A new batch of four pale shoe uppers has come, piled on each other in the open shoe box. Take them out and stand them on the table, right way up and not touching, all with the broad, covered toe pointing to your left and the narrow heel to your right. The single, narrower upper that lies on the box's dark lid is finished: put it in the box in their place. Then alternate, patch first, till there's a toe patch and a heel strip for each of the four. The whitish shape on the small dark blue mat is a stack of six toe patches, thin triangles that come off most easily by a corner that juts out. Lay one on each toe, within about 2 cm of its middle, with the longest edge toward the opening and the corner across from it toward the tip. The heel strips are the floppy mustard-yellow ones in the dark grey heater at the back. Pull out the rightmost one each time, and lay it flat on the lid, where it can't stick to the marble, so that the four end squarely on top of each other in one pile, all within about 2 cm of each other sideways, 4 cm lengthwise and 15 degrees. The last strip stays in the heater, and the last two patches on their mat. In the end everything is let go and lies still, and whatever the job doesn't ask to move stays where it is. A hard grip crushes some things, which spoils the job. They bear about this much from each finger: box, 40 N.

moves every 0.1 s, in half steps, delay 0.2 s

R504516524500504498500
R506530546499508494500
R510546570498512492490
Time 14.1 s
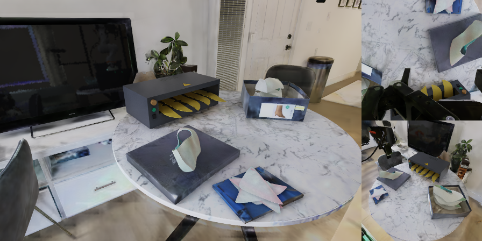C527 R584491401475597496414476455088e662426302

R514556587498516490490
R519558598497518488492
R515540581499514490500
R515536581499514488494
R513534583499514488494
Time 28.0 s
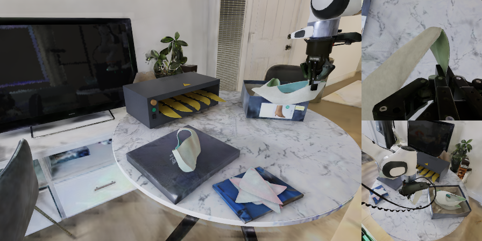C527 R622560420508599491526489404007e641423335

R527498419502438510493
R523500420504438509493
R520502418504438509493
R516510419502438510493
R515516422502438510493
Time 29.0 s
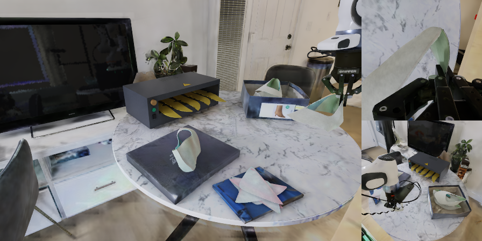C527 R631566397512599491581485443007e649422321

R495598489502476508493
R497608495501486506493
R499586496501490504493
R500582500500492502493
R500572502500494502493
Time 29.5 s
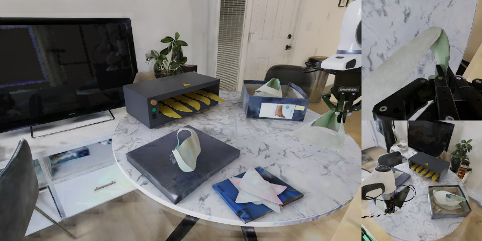C527 R630582393511599493588487455007e643423334

R500564508503496503493
R500558508
R500550508
R500542508
R498534507
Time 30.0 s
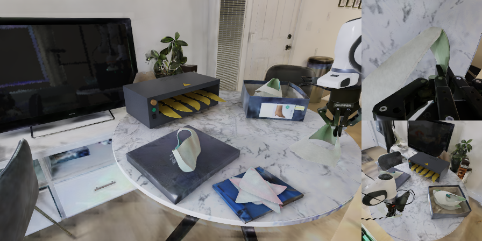C527 R631592393511599493589487456007e636426348

R496528507
R495524505
R495520505
R497516505
R499516504
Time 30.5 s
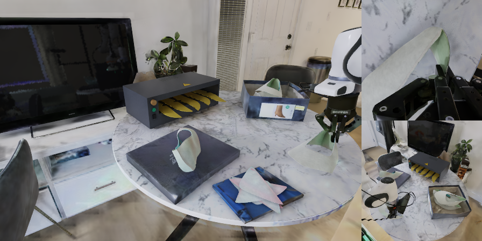C527 R630596393511599492589487456007e632429355

R500512506
R501508506
R501506506
R501502506
R501500504
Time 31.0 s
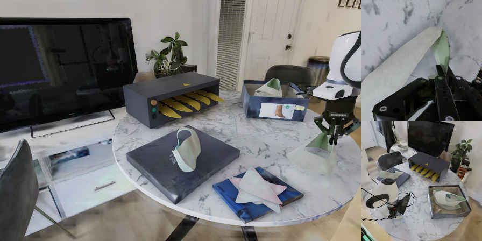C527 R630598394511599492589486456007e631430358

R501500504
R500500502503498503520
R501500498500498502520
R500500494500498500519
R500500494500500500510
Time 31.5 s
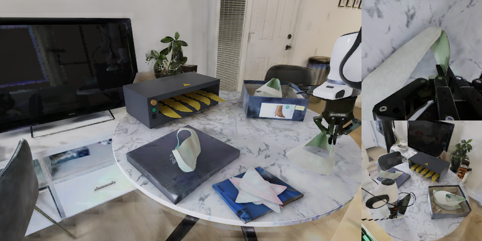C527 R630598395510599494589488457021e630431358

R499498496
hold
hold
hold
hold
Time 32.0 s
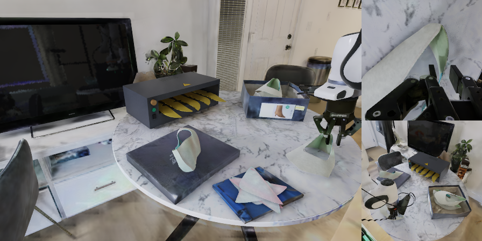C527 R630599394510599494590488457026e630431358

hold
hold
hold
hold
hold
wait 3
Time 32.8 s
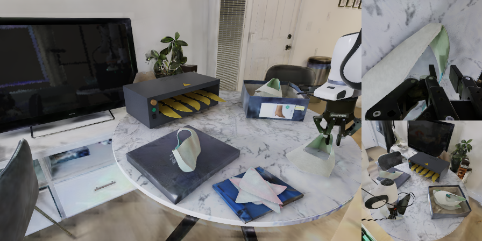C527 R630599394510599494590488457026e630431358

hold
hold
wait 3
R501474498
R501446498
R500416498500506500500
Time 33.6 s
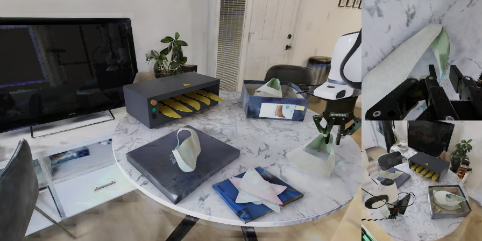C527 R630597394510599493589488456026e633429354

R498392499500514502500
R498384500503528503500
R499384502503540503500
R500394516505548503500
R506402531505550503500
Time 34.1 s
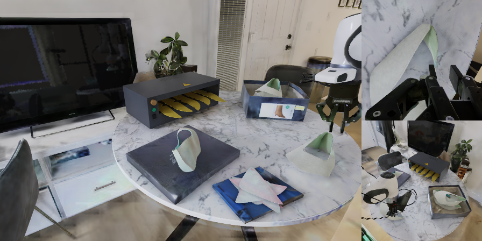C527 R630583395510599491583487446026e641424340

R510422555502552501500
R513438573502554501500
R513460590500556500500
R515480599500556500500
R517496605498556499500
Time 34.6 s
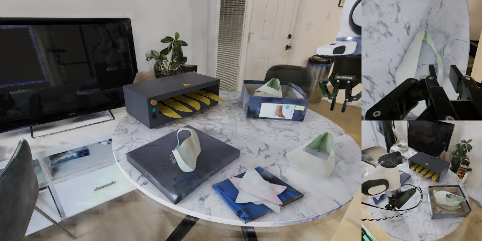C527 R630568403504600492562491422026e648422327

R518510609495556497500
R518518611495556495500
R519522615495556495500
R519522615495556495500
R519522615495554495500
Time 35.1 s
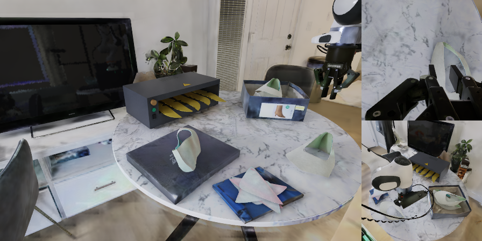C527 R631564421499600491528492404026e644423337

R519522615497554495500
R518522617497554497500
R517524615497556497500
R517524615495556497500
R517526615495556497500
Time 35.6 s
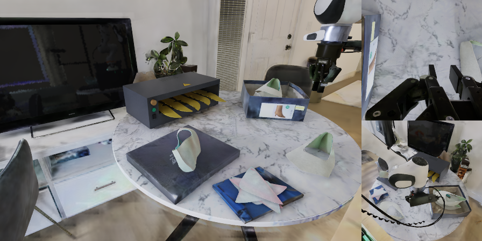C527 R632564437496600492497492400026e638426349

R515526616495554497500
R516528618497554497500
R516530618497554497500
R515530616497556497500
R517532615495556497500
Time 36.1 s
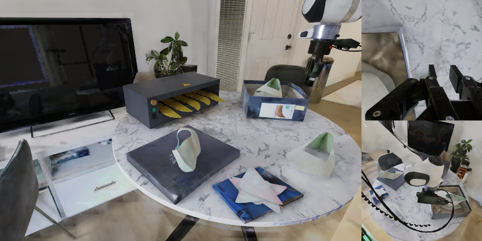C527 R633563457493600494460492409026e633432362

R517532615495556497500
R515534616497554497500
R516534618497554497500
R515536616497554497500
R515538616496554499500
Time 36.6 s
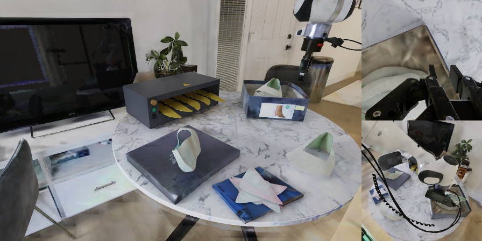C527 R635562475491600497431492428026e630440372

R515538616496554499500
R516540618498554499500
R516542618497556497500
R515542616497556497500
R513544616495554497500
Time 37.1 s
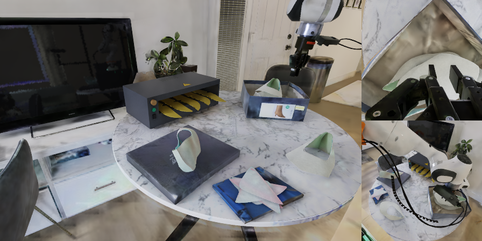C527 R636562491490600500412491453026e628449382

R515544616496554499500
R515546614498552499500
R515548589498538499500
R514550579498534499500
R512550569496530499500
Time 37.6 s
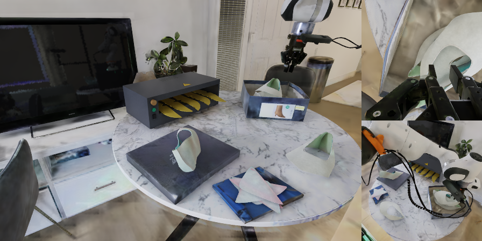C527 R637561509491600503401491486026e629462391

R511548565496528499500
R512548561498524499500
R510548545498516499500
R510550539498514499500
R508548533498512499500
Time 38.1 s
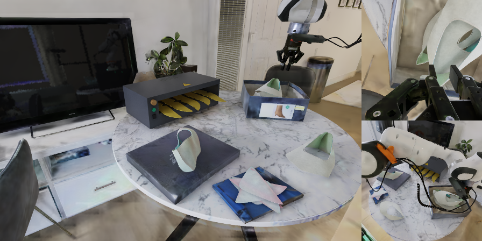C527 R638561517492600504400492501026e630471397

R510546530498512500500
R510546530498512500500
R511548528496512501500
R511548528496512501500
R510550524496510501500
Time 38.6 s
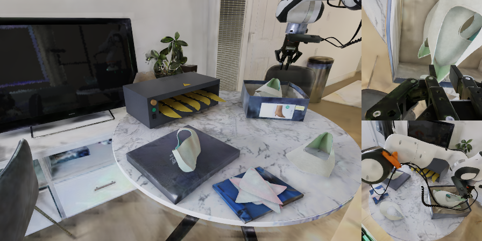C527 R638561521493600505401492508026e632477399

R509550518498506500500
R507550513
R506550507
R505548505
R507546504
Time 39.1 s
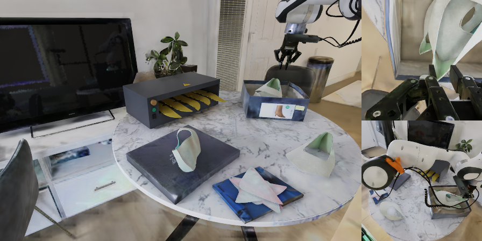C527 R638562524493600505401493512026e634483401

R507542504
R505534503
R502520501
R498506500
R496494501
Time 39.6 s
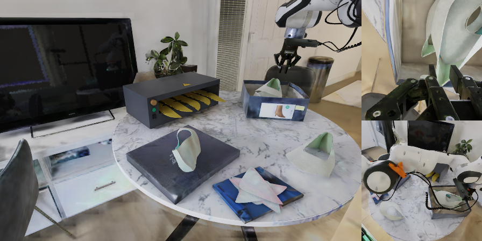C527 R640568524493600504401493512026e636487402

R496490499
R498492499
R501496496
R500498494
R501498496
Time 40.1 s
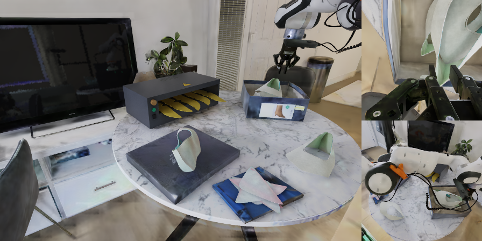C527 R639568525493600504401492512026e636488402

R501498496
R499498496
R499498496
R499498496
R499498496
R499498496
R499500496
R499500496
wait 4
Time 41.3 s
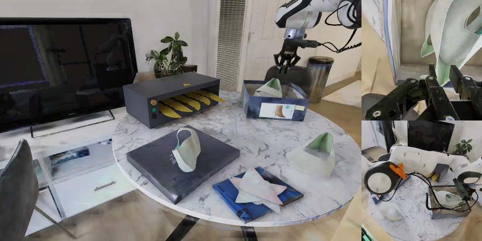C527 R639567524492600504401492513026e636487402

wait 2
R499522504500498500500
R498542507499498502500
R496570509
R497592513
R501584518
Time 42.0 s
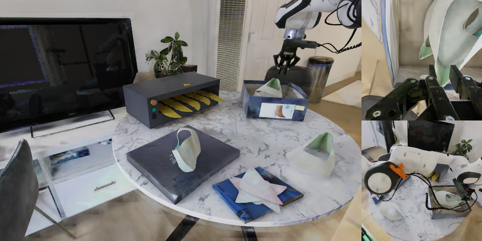C527 R638570523491600502401491513026e636489403

R504568522
R503544526506500499500
R503528526506500500500
R503518526506500500500
R504514524506502500500
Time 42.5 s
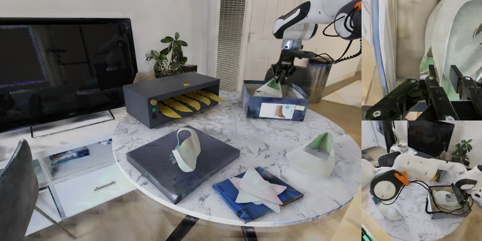C527 R637581523491600500401491512026e637495404

R505514519
R503512518
R502512516
R502512516
R500510516504500499474
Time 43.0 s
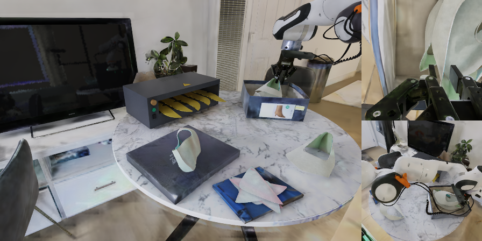C527 R638582523491600501401491512026e638498404

R496500517506500499474
R492490518506498500476e504516501
R489482515504498501486e500504500
R491480513504498501493
R496484507502500500493e500496500
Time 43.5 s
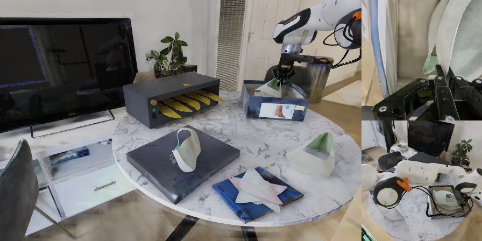C527 R638584525490599502401490512007e640502404

R504492499500500498493
R505500495
R504502493
R502502493
R500500494
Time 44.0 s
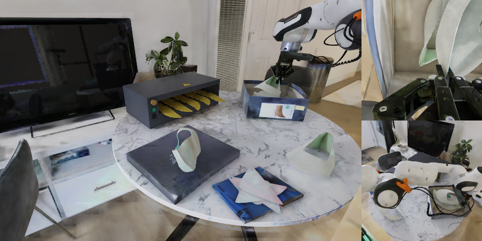C527 R638583526490599504401490512007e640502404

R500480494
R499460494
R499426494
R498396492
R499382490
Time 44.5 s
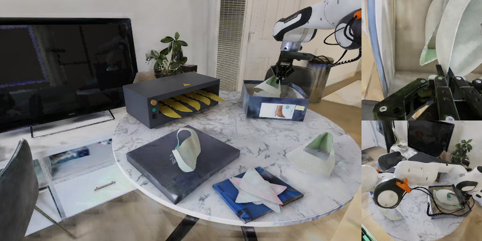C527 R638580527491599504401490512007e640500404

R501380487
R503416487
R505452488
R506484490
R504500491
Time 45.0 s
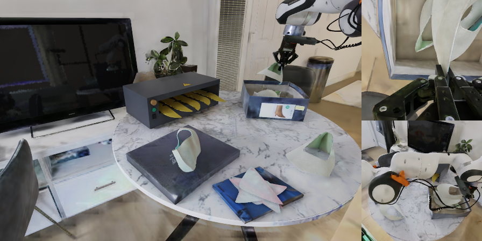C527 R637562527490599504401489512007e640493404

R504502491
R502500493
R502498493
R501496496
R501496498
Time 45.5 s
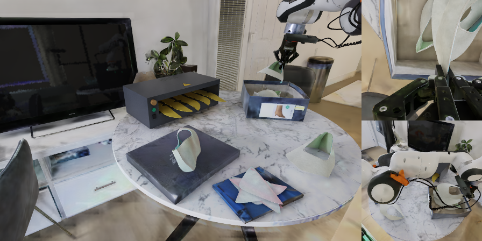C527 R638562526490599503401490512007e640493404

R499496496
R498496499
R498496499
R498498499
R498498499
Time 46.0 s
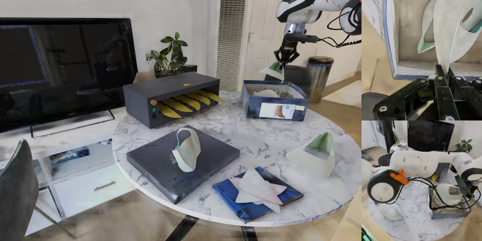C527 R638562526491600503401491512007e640492403

hold
hold
hold
R499502504
R499502504
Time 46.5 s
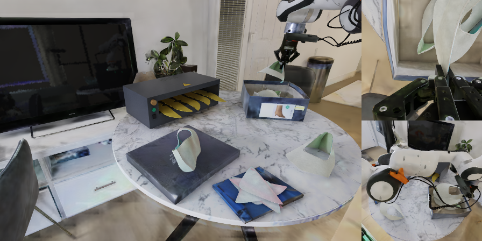C527 R638561525491600502401491513007e639490403

R499502504
R507502488502500500493
R511502479
R525500452500504498493
R532496426497504497493
R538494406497506497493
R539492393495506497493
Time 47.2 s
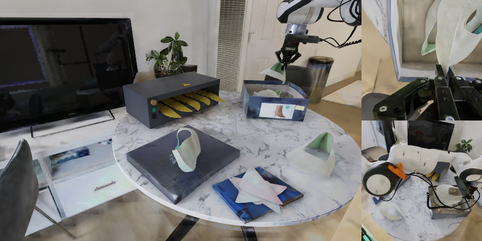C527 R641563522493600503401493515007e636482401

R527496404
R527498404498504499493
R529498406499504496493
R536498400499504494493
R527496419
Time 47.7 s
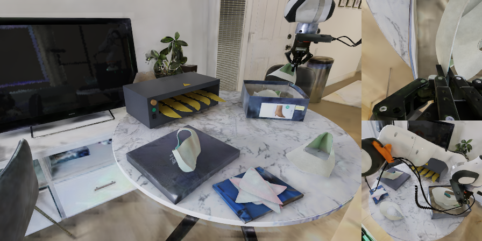C527 R649562506495600500403495522007e631463393

R529494418499500494493
R532492417500500492493
R539492411499502490493
R531492430500500492493
R531490428500500492493
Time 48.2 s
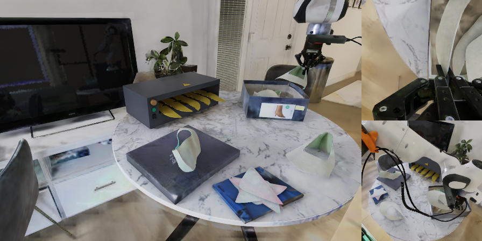C527 R655563493497600498404497527007e629453386

R533490427500500492493
R539490420501502489493
R532488438502500491493
R531486436502502491493
R534484433502502491493
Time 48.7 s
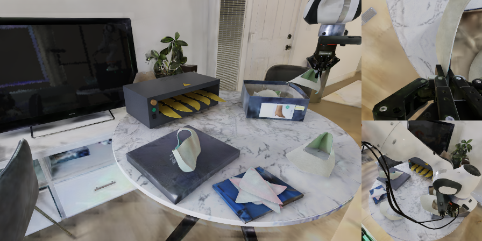C527 R662563478499600496405501530007e630445378

R541484425501504489493
R531484443501504489493
R531486443502504491493
R533490442501504489493
R539492434501506489493
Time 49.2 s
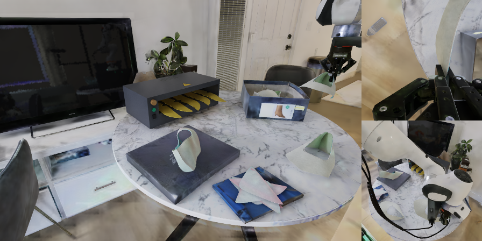C527 R669564464501600493406504534007e632439371

R533492450502504491493
R525512462504504491493
R522534474504504491493
R525556477503506489493
R520544491501504489493
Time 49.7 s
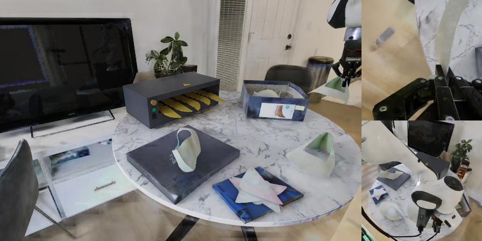C527 R674568450503600491408506538007e633435367

R515556509504502491493
R509568527504500493493
R507586535506500492493
R509576537504498493493
R513578536505496495493e499550562
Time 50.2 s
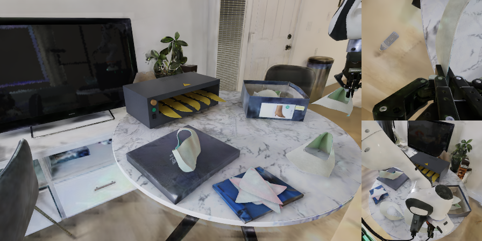C527 R675578446505599490409509541007e632438370

R514570538505494497493e504548557
R512562540505494497493
R511552543506494499493
R510544545506494499493
R508538546506494499493
